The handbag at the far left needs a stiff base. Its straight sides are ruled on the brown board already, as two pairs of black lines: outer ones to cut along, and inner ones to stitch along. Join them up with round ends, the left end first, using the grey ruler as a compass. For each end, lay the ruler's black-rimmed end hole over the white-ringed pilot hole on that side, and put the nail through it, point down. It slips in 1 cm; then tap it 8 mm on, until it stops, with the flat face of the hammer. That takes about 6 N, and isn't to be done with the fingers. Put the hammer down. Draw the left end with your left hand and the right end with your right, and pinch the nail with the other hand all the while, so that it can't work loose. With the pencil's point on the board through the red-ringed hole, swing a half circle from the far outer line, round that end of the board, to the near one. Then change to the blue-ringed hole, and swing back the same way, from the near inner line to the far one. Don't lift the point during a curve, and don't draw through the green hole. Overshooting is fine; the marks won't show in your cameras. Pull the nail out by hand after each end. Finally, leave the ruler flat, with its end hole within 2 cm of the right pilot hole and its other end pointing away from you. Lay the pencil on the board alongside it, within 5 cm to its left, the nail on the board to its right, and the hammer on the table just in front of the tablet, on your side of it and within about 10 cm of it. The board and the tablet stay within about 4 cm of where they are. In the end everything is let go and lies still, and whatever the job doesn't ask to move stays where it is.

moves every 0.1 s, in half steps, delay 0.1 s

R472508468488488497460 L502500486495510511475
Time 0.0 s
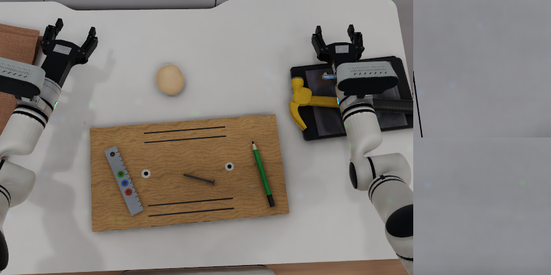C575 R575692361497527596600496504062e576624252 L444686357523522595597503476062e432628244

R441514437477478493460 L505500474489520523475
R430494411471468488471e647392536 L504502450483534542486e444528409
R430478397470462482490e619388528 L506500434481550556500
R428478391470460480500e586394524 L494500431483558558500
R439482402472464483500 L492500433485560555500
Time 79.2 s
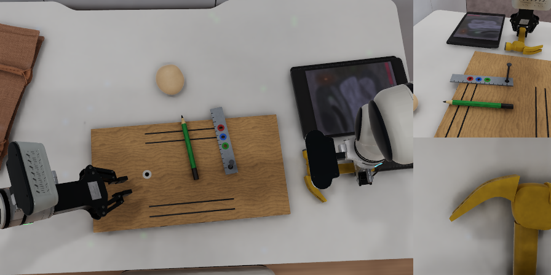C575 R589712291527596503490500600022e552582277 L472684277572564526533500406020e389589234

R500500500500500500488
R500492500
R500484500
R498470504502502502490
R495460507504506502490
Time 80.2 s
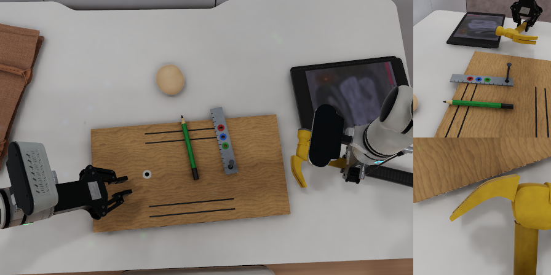C575 R573699291503600502534497594023e564566277 L472684277572564526533500406020e389589234

R422454509499584544490
R419456506494580548490
R417460502490576549490e604494470
R418464496488572553490e617516462
R427468489490564553490
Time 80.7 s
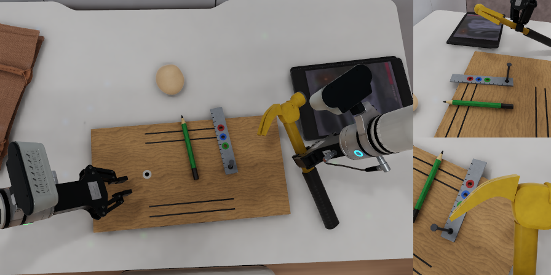C575 R547688292461592508581530550023e588564270 L472684277572564526533500406020e389589234

R429474483487562555490
R424478477487556559490
R423486469488550563490
R420492460488546567490
R409492455487542571490
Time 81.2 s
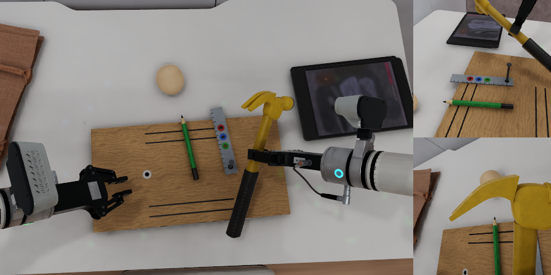C575 R523681288424556532561579509023e609590251 L472684277572564526533500406020e389589234

R398484460489536575490e489662404
R397476468491528573490
R401474470496522570490
R426474481498514550490
R445474485500508534490
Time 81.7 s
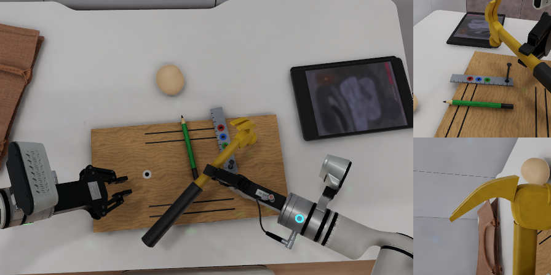C575 R504679282413518546517598495023e605618236 L472684277572564526533500406020e389589234

R474480497500504518490
R488486499501500508490
R496486502
R496486502
R494484499
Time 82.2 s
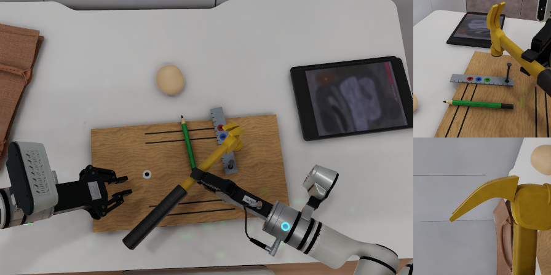C575 R501678281413512547511599494022e600624234 L472684277572564526533500406020e389589234

R494484501
R496488502
R498492502
R500496500
hold
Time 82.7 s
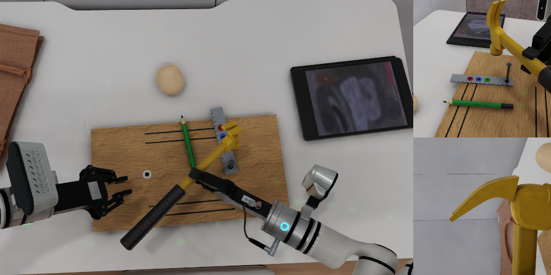C575 R501676281412510547509599495022e600624234 L472684277572564526533500406020e389589234

hold
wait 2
R499502488
R499502474
R497512461
R497520459496500502490
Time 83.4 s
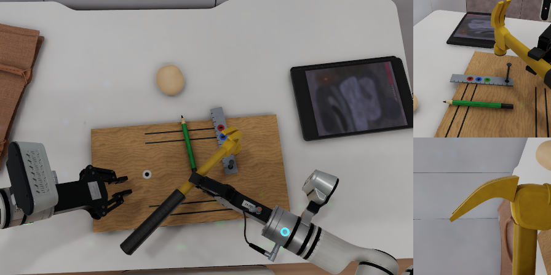C575 R500678276412510547509599495022e598625232 L472684277572564526533500406020e389589234

R499538476
R499550492
R496538498
R493524495
R498518496
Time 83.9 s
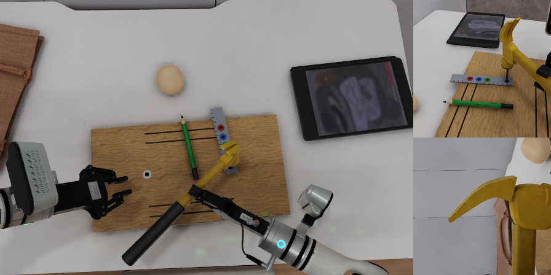C575 R500684275413508548507600495023e595629230 L472684277572564526533500406020e389589234

R500510496
R500488496
R502470496
R504494500
R506536501
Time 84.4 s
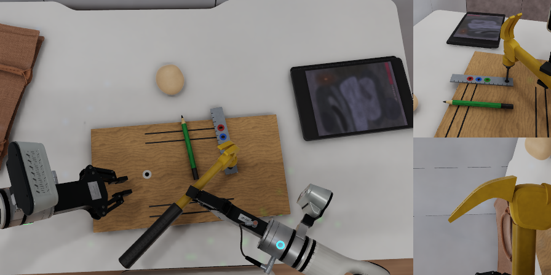C575 R500681274412509547508600494023e595628230 L472684277572564526533500406020e389589234

R500548496
R493532495
R497530496
R499526494497500494490
R503516494497500496490
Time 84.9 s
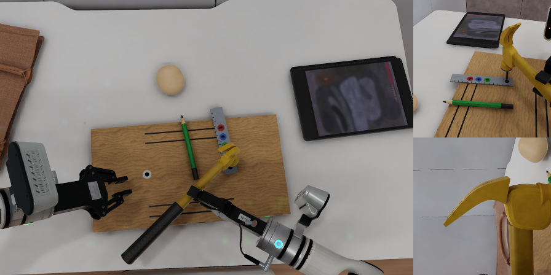C575 R500686275412508548507600496024e591631229 L472684277572564526533500406020e389589234

R502512496497500496490
R504484497497500496490
R506456499
R510446517e555466498
R510460531e538472505
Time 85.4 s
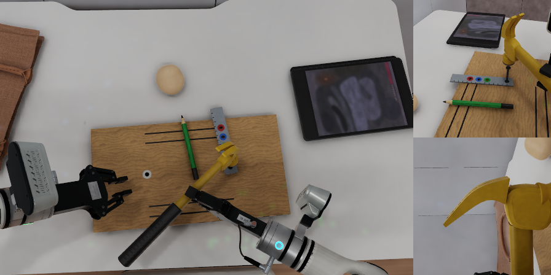C575 R500678276412509547508600495024e597627230 L472684277572564526533500406020e389589234

R509482529
R505490529
R504496521
R501498506
hold
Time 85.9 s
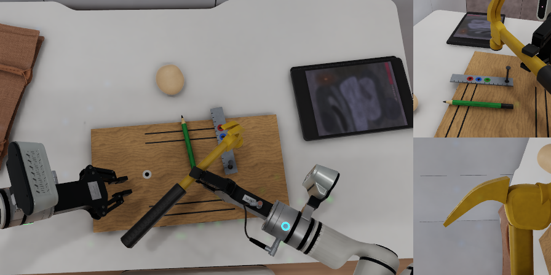C575 R501675281413510548509599495024e602622232 L472684277572564526533500406020e389589234

hold
R520506500502496482490
R540508503506494466490
R579510511511490443490
R602516510513484427490
R614518508513474423490
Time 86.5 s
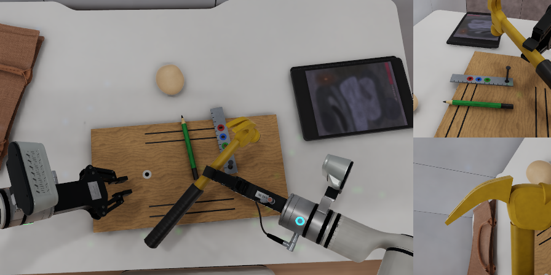C575 R513677283418538543544590505023e612608235 L472684277572564526533500406020e389589234

R614520506511470423490
R613518514513464423490e518374552
R609518513513458425490
R608520521515452427490
R601516530518446432490
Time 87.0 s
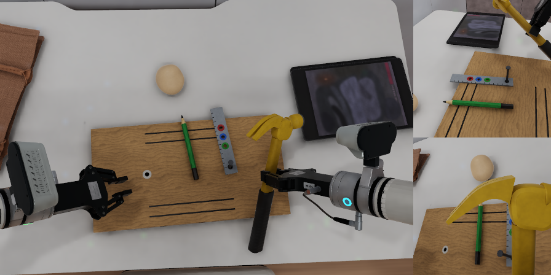C575 R541685282448582523583543536023e614578249 L472684277572564526533500406020e389589234

R596518540518440436490e390386610
R589520545515434439490e362406606
R580520556515418441490
R564524554510420447490
R568534540502418448490
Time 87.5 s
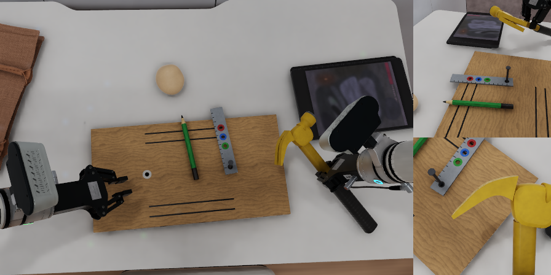C575 R570694287493599510550495586022e581563272 L472684277572564526533500406020e389589234

R575542531494418449490
R571542533487424454490
R561542527483430458490
R540532521487448470490
R521522513492466483490
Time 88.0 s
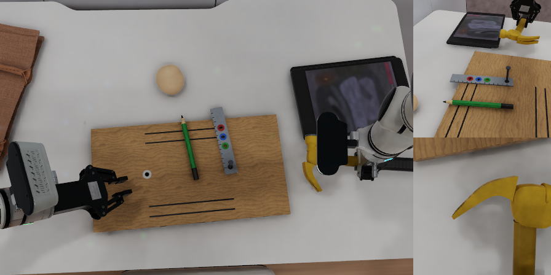C575 R586703292524597503495499600022e553572277 L472684277572564526533500406020e389589234

R515508512497486492490
R510500515502496496490
R507498513
R507498513
R509498513
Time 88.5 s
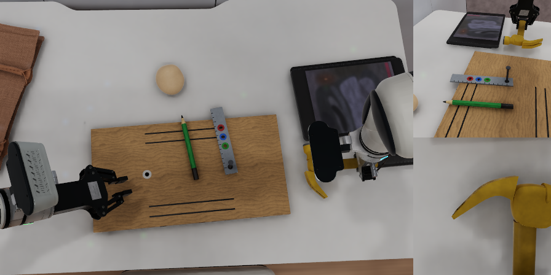C575 R587704292526597502491501600022e549576277 L472684277572564526533500406020e389589234

R509498513
R505498509
R503498506
R503498504
R502498504
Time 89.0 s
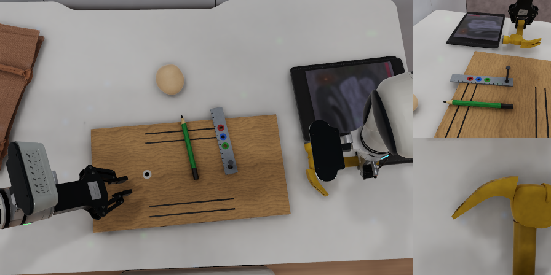C575 R588704293526596503491499600022e550576277 L472684277572564526533500406020e389589234

hold
hold
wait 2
R502512500498496504490
R504526500497494508490
R506530497497496508490
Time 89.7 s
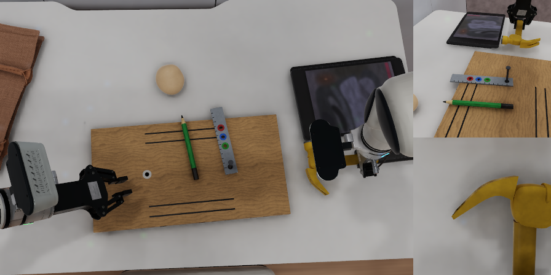C575 R588706294523597503487499599022e552577277 L472684277572564526533500406020e389589234

R509528495499498508490
R504522497
R506514499
R502508500
R500506498
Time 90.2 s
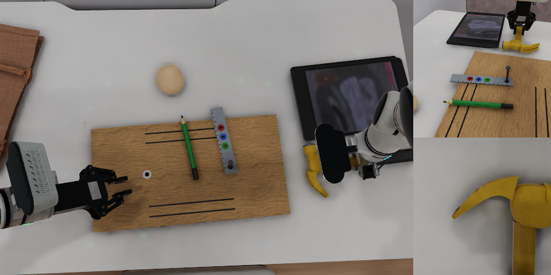C575 R589711294520598504487499599022e557580278 L472684277572564526533500406020e389589234

R500504496498500500520
R500502498498500500520
R498502496498500500514
R499504494
R498502496
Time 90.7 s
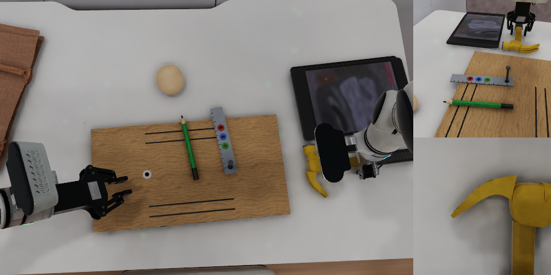C575 R589711294520598503487500599041e557581278 L472684277572564526533500406020e389589234

hold
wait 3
R500498500
R500496500
R494474499
R490452499
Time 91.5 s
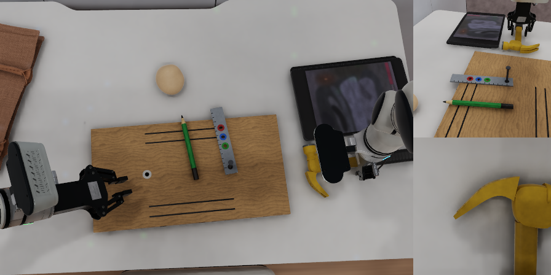C575 R589709292521598502487501599041e556578278 L472684277572564526533500406020e389589234

R469448508508508503500
R450452512515518506500
R416466514523534513478
R393478519530546516478
R379484518534554520487
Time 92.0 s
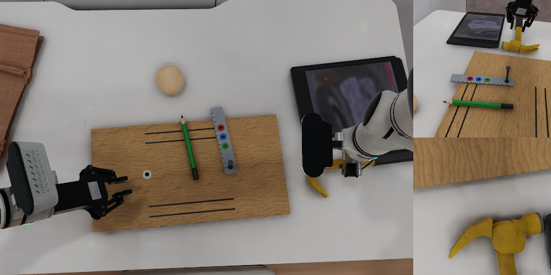C575 R566700295512598516517482597020e554568277 L472684277572564526533500406020e389589234

R379486518533556524500
R387488519531558526500
R391492517529558528500e496528503
R390494513526556531500e482542502
R374496509526548535500
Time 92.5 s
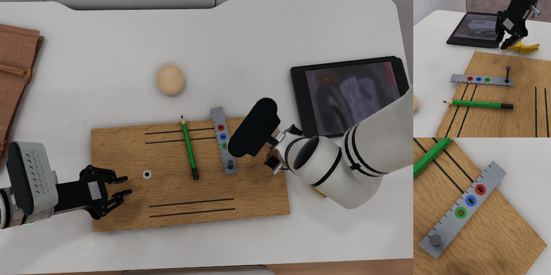C575 R532696301499592540571472565020e553573277 L472684277572564526533500406020e389589234

R378498506522548539500
R380500508519548541500
R386500507518544538500
R395502504516538538500
R426504497509526527500
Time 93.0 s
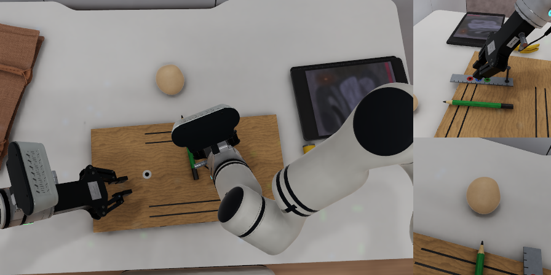C575 R504694305488581558596494529020e547586275 L472684277572564526533500406020e389589234

R456506495504514515500
R480502498503506506500
R494502497
hold
hold
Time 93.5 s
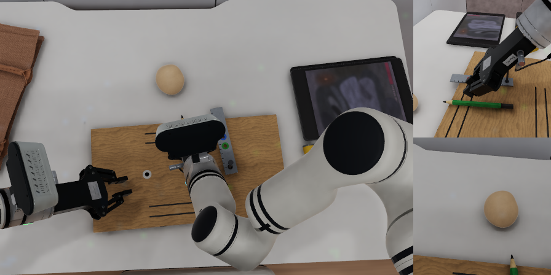C575 R498695304486579560597500523020e544593272 L472684277572564526533500406020e389589234

hold
R499508508
R498516514
R496528520
R493536521
R494534519
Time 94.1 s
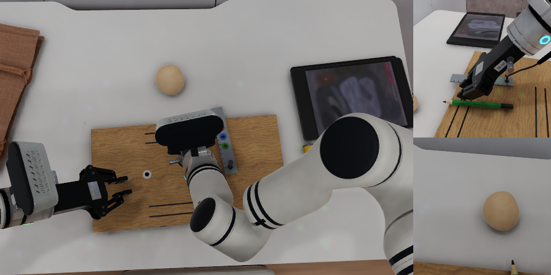C575 R498701309486578560597500523020e543596271 L472684277572564526533500406020e389589234

R494528515
R497522512
R497518508
R497514506
R497512506
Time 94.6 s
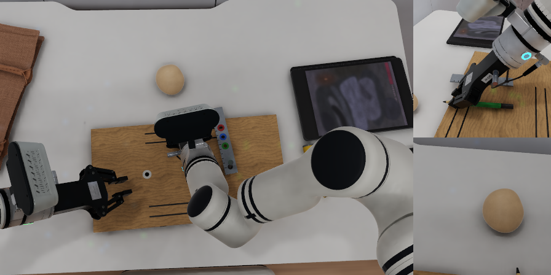C575 R497705312486578560597500523020e543599270 L472684277572564526533500406020e389589234

R500506502
hold
hold
hold
R500502498498500500493
R500504498498500500493
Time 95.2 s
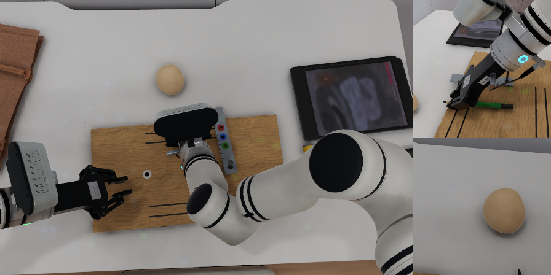C575 R497706313486579560597500523017e542600269 L472684277572564526533500406020e389589234

R498504500
hold
R500502498500500500487
R500502498500500500487
R500502498500500500491
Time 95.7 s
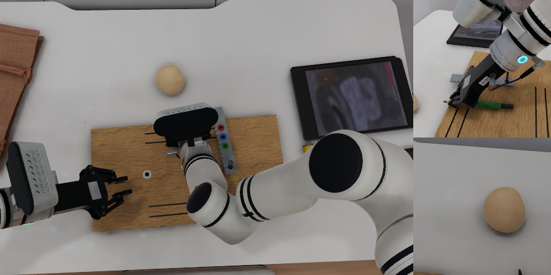C575 R497706313486579560597500523009e543600270 L472684277572564526533500406020e389589234

R500502500500500500491
R500502500500500500491
R500490498
R500480498
R506474503496516520491
R513474508492530537491
R531484508481544554491
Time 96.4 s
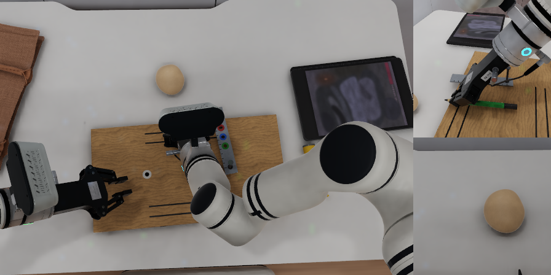C575 R496702311481579558598515512010e551600271 L472684277572564526533500406020e389589233

R537492507474556569491 Le497508490
R547498508465560570491 Le497508488
R548502504459560570491
R550500504456560567491 L521504507498502500500
R550504500452558565491 L543508511
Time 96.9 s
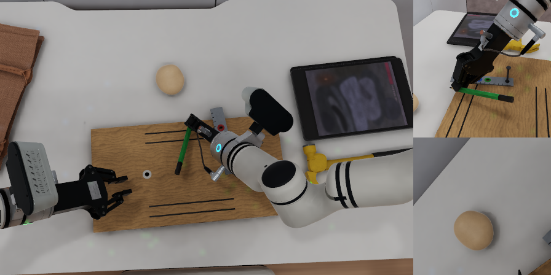C575 R502700312456576548559565452009e579606267 L474685277572564525533499406020e391591235

R548504500448556562491 L580514524502506500500
R547504498443556560491 L607518529500508500500
R544500501439554557491 L623516533500510498500
R539496507437552557491 L621516535502510498500
R537492512442546549491 L609514531502510498500
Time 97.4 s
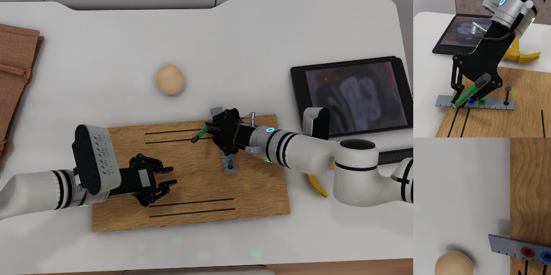C575 R512701309434568533483529406009e594606261 L501691284574565519526499403020e403599250

R528484517446540544491 L599512528502508498500
R514484518464526530491 L568508520
R506486517482512516491 L545502511
R499492506491504507491 L519502510
R500496504 L509498507
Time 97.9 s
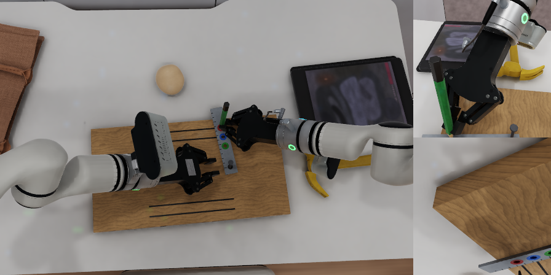C575 R516699311427562529464500407009e593601265 L513693287574565517523500403020e414603259

R498496504 L503496504
L503496504
L503496504
L503496504
L502496504
hold
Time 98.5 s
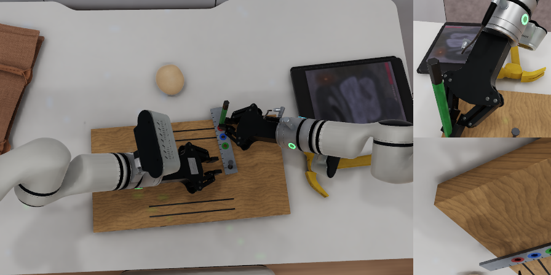C575 R515699311427562528464500407009e592601265 L513692287574564518523500403020e415603259

hold
hold
L510508503
L518516504
L530522506
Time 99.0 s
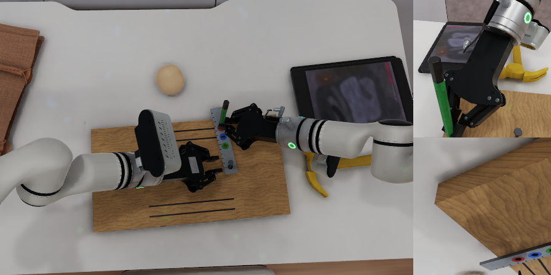C575 R515699311427562529464500407009e592601265 L514694288574565518524500403020e417605259

L537526507
L536524504
L530520504
L522514503
L518510502
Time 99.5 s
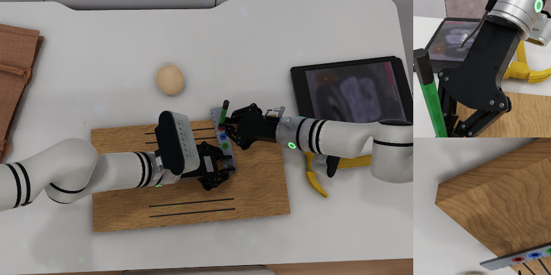C575 R515699311427562529464500407009e592601265 L521700290574565518524500403020e424610259

L514506502
L512504501
L508502499500502500480
L506500499500502500480
L504500500500502500491
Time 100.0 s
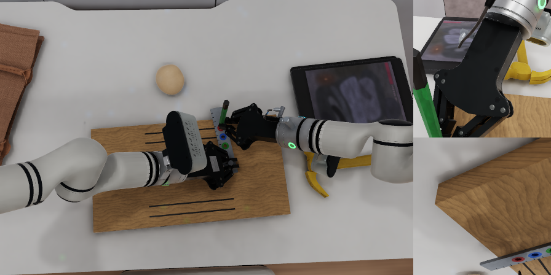C575 R515699311427562529464500407009e592601265 L523701290574564518523500403003e426611259

hold
Le499508494
L502500500e497508492
hold
hold
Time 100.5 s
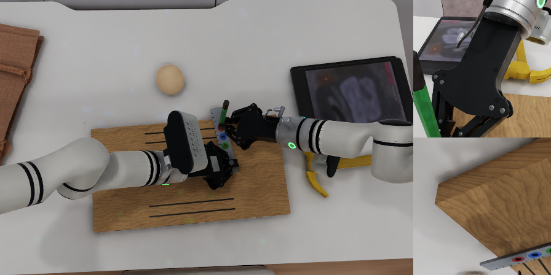C575 R515699311427562529464500407009e592601265 L523702290574565517523500403004e426612259

hold
hold
hold
hold
hold
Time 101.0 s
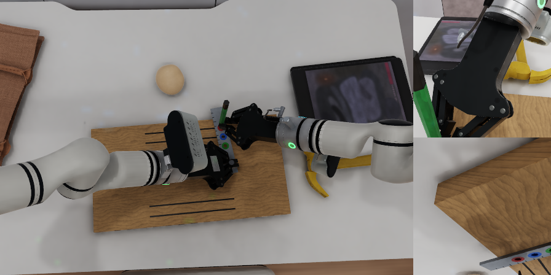C575 R515699311427562529464500407009e592601265 L523702290574565517523500403004e426612259

R500506498498502500491
R500510498
R500514498
R500514496
R499512494
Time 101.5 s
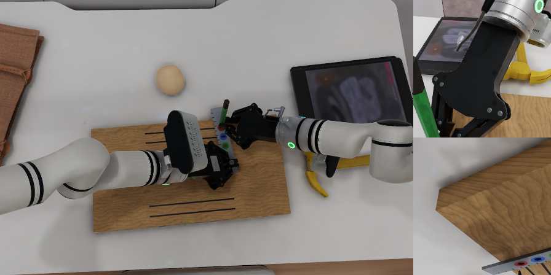C575 R516700312428563529463500407009e591602265 L523702290574565517523500403004e426612259

R499510494
R501510494
R499510494
R499510494
R499510494
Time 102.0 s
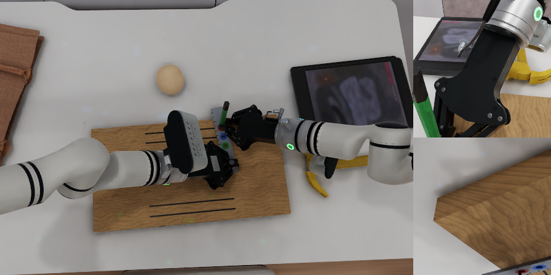C575 R516702311427562529462500407009e590604265 L523702290574565517523500403004e426612259

R498506496
R498504496
R501504494
R501504494
R501504494
R500504496
R500504496
R500504496
R500504496
R500504496
R500504496
R500504496
R500504496
R508504499
R518504500
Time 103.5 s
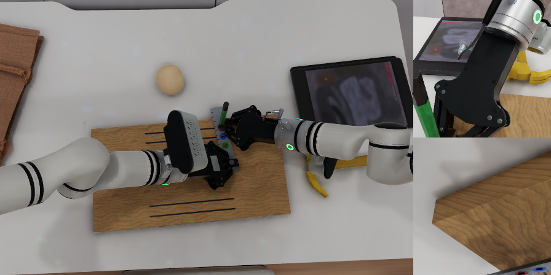C575 R516702311427562529463499407010e590604264 L524702290574564517523500403004e426612259

R530504504
R540506505
R550506504
R554506500
R555506496498504496491
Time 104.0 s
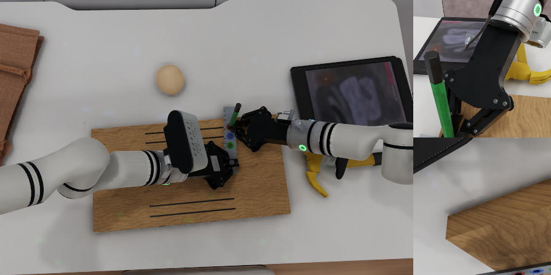C575 R524702310426561528463499407009e593604263 L524702290574564517523500403004e426612259

R553506492
R552506486
R551506480
R546506473
R544506471
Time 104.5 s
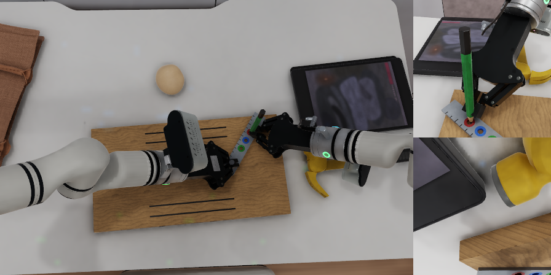C575 R534702306427562529462499407010e599602259 L524702290574564517523500403004e426612259

R540506469500500500491
R537506464
R531506461
R527506459500502500491
R521506456e531504463
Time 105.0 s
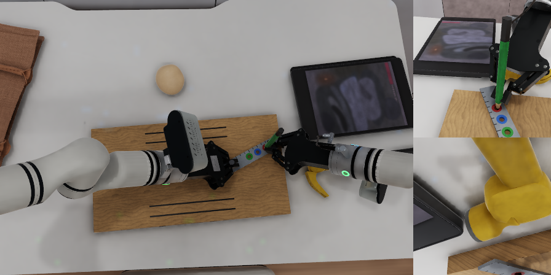C575 R540703297426560529463500407010e605602254 L524702290574564517523500403004e426612259

R518506454
R514506451500500502491
R508506453
R502506452
R498506453498502502491
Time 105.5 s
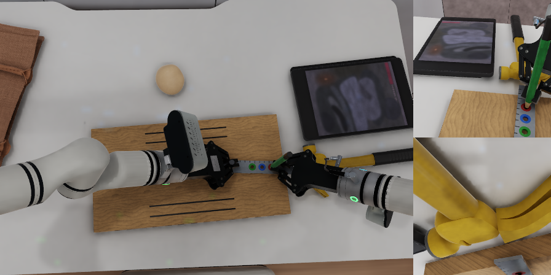C575 R541703286425559530463500407009e611603246 L524702290574564517523500403004e426612259

R493506455
R489506456500500502491
R487506460
R484506464
R482506468498502500491
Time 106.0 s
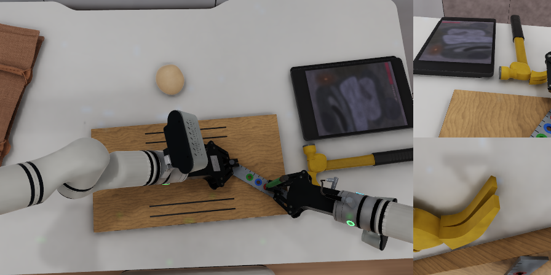C575 R538702278424557531463500407009e613605241 L524702290574564517523500403004e426612259

R479506469498500502491
R479506473
R479506477
R478506479500502500491
R478506483
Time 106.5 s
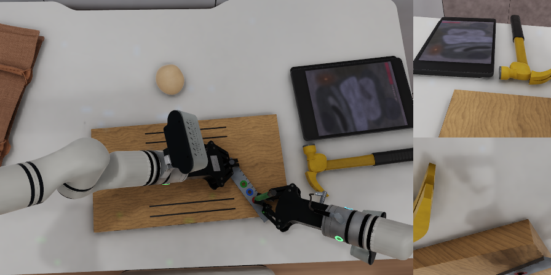C575 R531702272423555531463500407009e614607236 L524702290574564517523500403004e426612259

R478506485
R478506485498500502491
R477506489
R477506491
R479506493
